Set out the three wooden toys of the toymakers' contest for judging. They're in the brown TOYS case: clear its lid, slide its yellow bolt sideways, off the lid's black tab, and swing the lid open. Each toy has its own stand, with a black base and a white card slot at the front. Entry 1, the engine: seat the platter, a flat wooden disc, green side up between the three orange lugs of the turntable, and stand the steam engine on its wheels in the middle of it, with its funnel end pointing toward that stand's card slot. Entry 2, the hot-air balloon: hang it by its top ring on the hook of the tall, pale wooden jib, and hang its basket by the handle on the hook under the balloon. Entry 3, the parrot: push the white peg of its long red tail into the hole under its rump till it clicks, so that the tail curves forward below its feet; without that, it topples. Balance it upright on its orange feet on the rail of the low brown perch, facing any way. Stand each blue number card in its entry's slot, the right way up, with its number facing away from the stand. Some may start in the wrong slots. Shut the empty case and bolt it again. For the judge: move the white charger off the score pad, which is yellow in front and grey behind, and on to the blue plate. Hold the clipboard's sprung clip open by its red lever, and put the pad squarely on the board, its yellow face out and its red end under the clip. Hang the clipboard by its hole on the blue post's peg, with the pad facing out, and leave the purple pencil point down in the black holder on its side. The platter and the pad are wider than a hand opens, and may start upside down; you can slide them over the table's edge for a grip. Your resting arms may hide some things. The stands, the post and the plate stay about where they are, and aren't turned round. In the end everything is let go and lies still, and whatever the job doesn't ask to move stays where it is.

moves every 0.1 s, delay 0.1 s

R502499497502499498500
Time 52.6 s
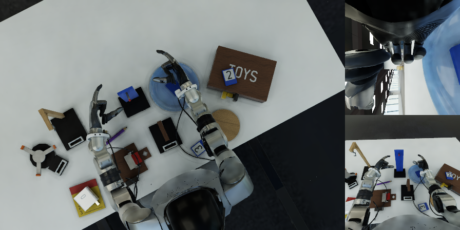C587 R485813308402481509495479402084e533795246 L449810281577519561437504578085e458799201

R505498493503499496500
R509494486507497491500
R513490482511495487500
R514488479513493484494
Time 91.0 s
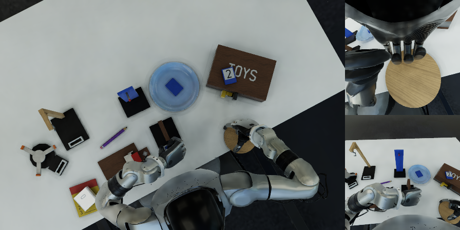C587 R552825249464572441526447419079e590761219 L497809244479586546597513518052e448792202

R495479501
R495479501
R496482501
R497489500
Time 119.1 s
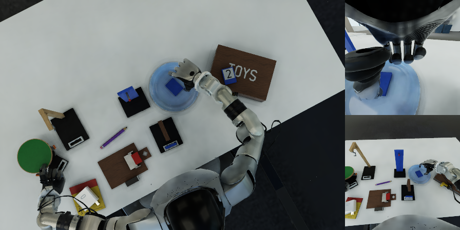C587 R505823299481597482570500429059e557783256 L391818227468506595496600493007e439781184

L502512498495500496496
L502512498495500496496
L504512496495500496496
L507512494495500497496
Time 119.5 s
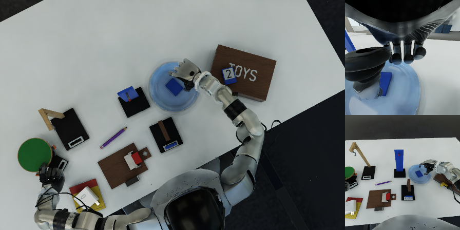C587 R505823299481597482570500429059e557783256 L390819228468508594499600491007e437779186

L507510494496500497496
L509509496496501497496
L508509497496501497496
L507509497497501498496
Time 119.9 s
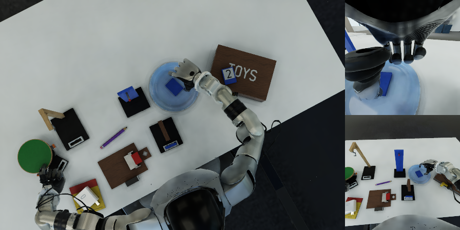C587 R505823299481597482570500429059e557783256 L390820227467510594500599489007e437779185

L506509498497501498496
L505509498498501497496
L505509498498501497496
L506510498497501497496
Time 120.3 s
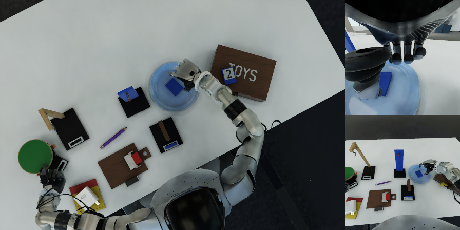C587 R505823299481597482570500429059e557783256 L391820227467510594500599490007e438780185

L505508498496501498496
L504506497497501499496
L503505497
hold
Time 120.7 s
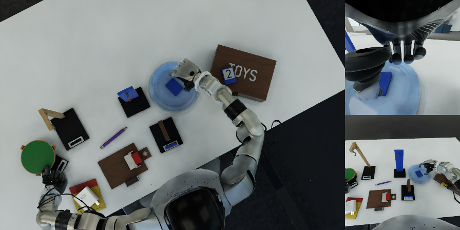C587 R505823299481597482570500429059e557783256 L392822226469514594502599486007e438780185

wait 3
L499499501
hold
L498499502
L499499503
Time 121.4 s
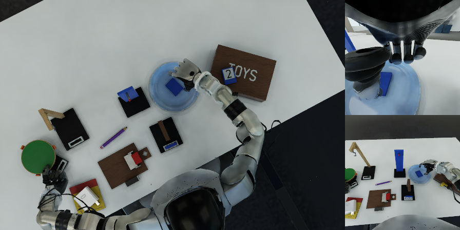C587 R505823299481597482570500429059e557783256 L392822226469513594502599487007e438780185

L499500503
L499499503
L499500502
hold
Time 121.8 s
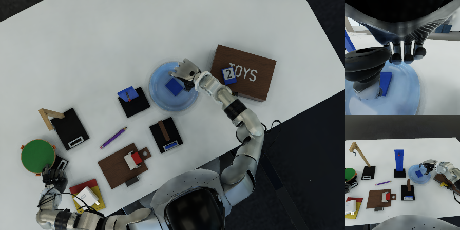C587 R505823299481597482570500429059e557783256 L392822227469513594502599487007e438780186

hold
L499499502
L500499501
L500499501
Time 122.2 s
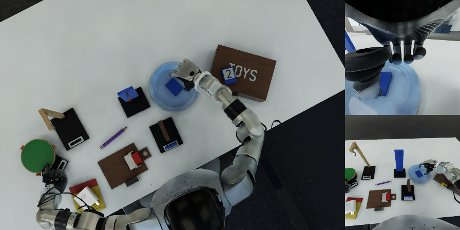C587 R505823299481597482570500429059e557783256 L392822227469513594502599487007e438780186

hold
hold
R500503500 L500499501500500500514
R499507499 L500499501500500500512
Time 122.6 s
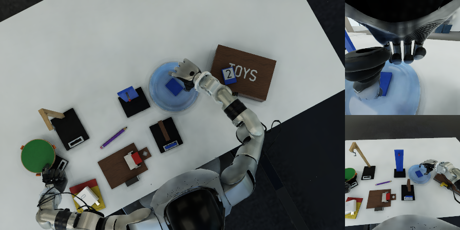C587 R505823299481596482570500429059e557784256 L392822227469514594501599486007e438780186

R498514498500499499500 L500499500500500500518
R497520497499498499500 L499497501502500500513
R498522496 L499498501501500500509
R499519497
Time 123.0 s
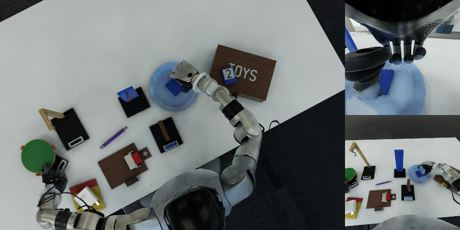C587 R503827298481596481571501430059e555785255 L392822227469514594502599486022e438780186

R501514498 L500500495
R501510498 L500500491
R502506499 L501498482
R502504499 L502496477
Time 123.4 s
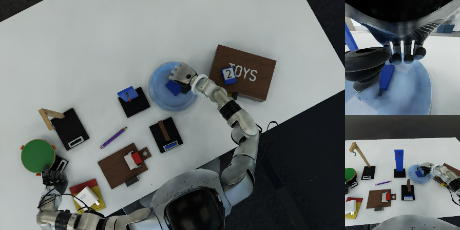C587 R503830298481596481572501430059e553786255 L393824224469516594503599484023e438780184

R502504499 L502495478
R502504499 L501494484
R502504499 L500494492
R502504499 L499495497
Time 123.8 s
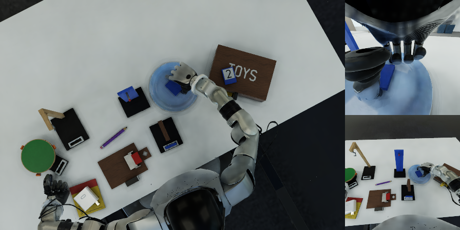C587 R503830298481596482572501431059e553786255 L394823217469515594503599485023e439781179

R502503499499500499460 L498496500
R502503499499500499460 L498497499
R502503499499500499460 L499498499
R502503499500500499460
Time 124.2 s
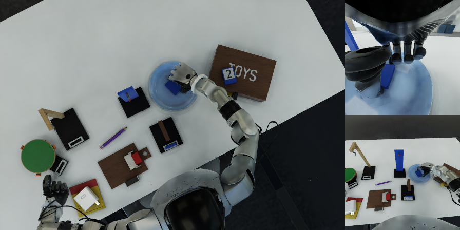C587 R502830298481596481572501431052e553786255 L393822217469513594502599486023e439780179

R503503499500500499460
R502501499
R502499499
R503492499
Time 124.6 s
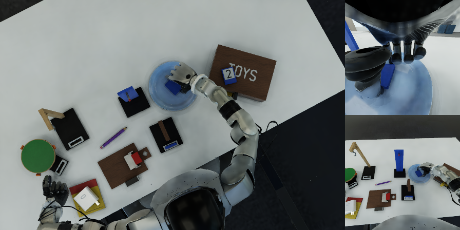C587 R502830298481596482572501431052e553786255 L393822216468514594502599486023e439780179

R503485499
R501486499
R497482501
R497482502
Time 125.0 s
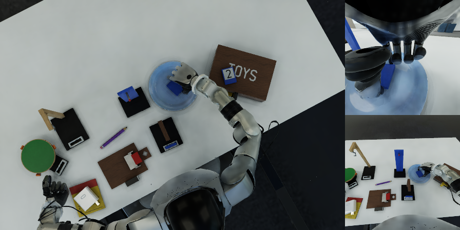C587 R504828297484597481573498431052e555785255 L393822216468514594502599486023e439780179

R498482502
R498483502
R498484502
R499485503
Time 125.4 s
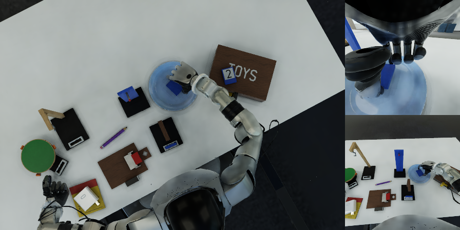C587 R504825297484597481573498431052e556784255 L393822216468514594502599486023e439780179

R498484503
R498485503
R497487503
R498489503
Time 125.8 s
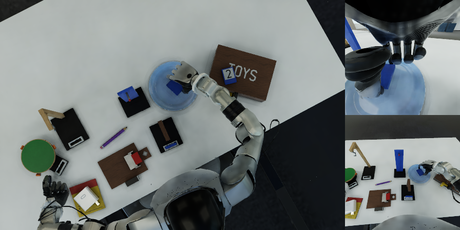C587 R504823297484597480572498431052e557784255 L393822216468514594502599486023e439780179

R498491503
R498491503
R498492503
R498492503
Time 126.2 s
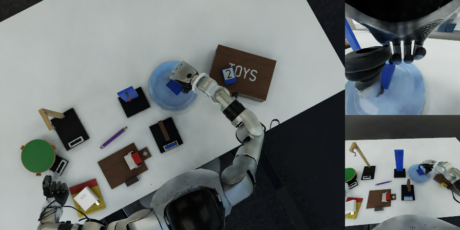C587 R504822297484597480572498431052e557784255 L393822216468514594502599486023e439780179

R498494502
R498496501
R499498501
hold
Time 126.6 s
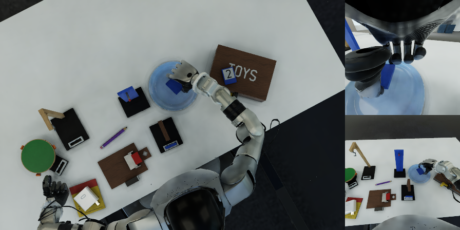C587 R503820297482597481572500431052e557783256 L393822216468514594502599486023e439780179

hold
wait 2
R504497501499501502490
R507493502498501505490
R512485502495502511490
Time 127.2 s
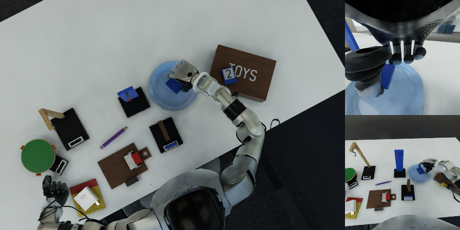C587 R504819298480596481572501430052e558783255 L393822216468514594502599486023e439780179

R515480501493502516490
R517476501492503520490
R515473500492503522490
R512473499492503523490
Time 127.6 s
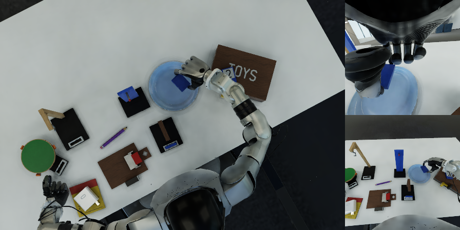C587 R509813299464590476569508428052e562781254 L393822216468514594502599486023e439780179

R511472499492503524490
R510473499492503524490
R510473499492504523490
R509475497492504523490
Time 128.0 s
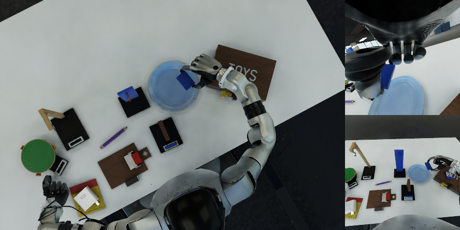C587 R513804299440574470562519424052e566781252 L393822216468514594502599486023e439780179

R509475497492503523490
R507475497492503523490
R506476496492503523490
R504477494491503523490
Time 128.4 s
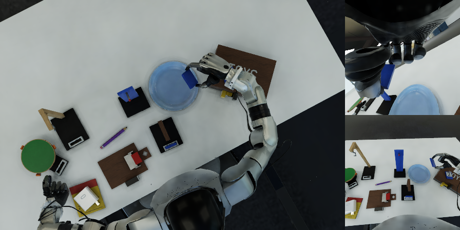C587 R516795298422553467552527419052e567783250 L393822216468514594502599486023e439780179

R501476493492503523490
R499476493492503523490
R499477493492503523490
R498477493492502523490
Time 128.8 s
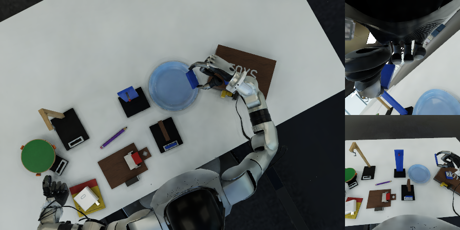C587 R517788297409527467541531414052e568786246 L393822216468514594502599486024e439780179

R497478493492502523490
R495479492492503523490
R495480491492503523490
R493480489492503523490
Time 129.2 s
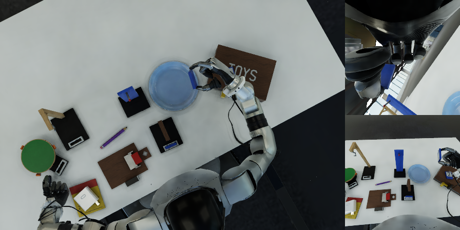C587 R515780295405499470528533410052e568789243 L393822216468514594502599486024e439780179

R492480489492502522490
R490481488492502522490
R489482488492502522490
R487484487491502522490
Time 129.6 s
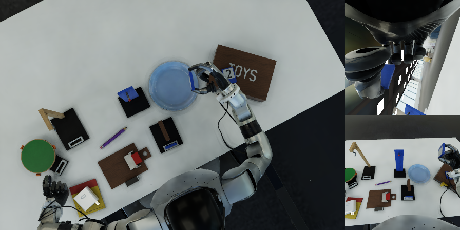C587 R513773292408470476515531406052e566794239 L393822216468514594502599486024e439780179

R486485486491502521490
R483486484491501521490
R482486483492501521490
R480487482492501521490
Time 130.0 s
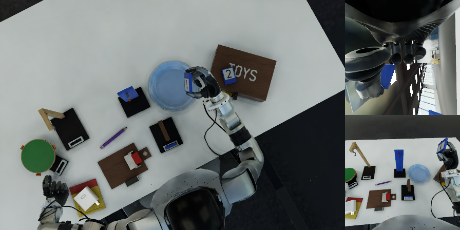C587 R509766289419444484503524403052e560799235 L393822216468514594502599486024e439780179

R478487482492501521490
R478490482494501516490
R481493484496500512490
R484495486498499508490
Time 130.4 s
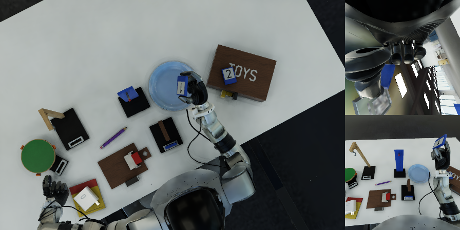C587 R504762285434425494494513401052e551803231 L393822216468514594502599486024e439780179

R486495487499499507490
R487496488499499506490
R487497488499498505490
R487497488499498505490
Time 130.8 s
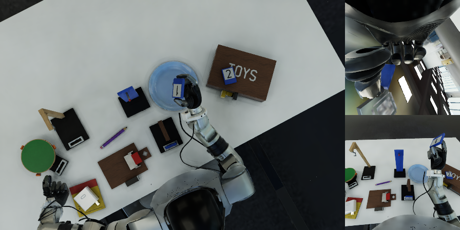C587 R501760283441419497491510401052e546804230 L393822216468514594502599486024e439780179

R487498489499498504490
R489499490500498503490
R491500492
R493500492
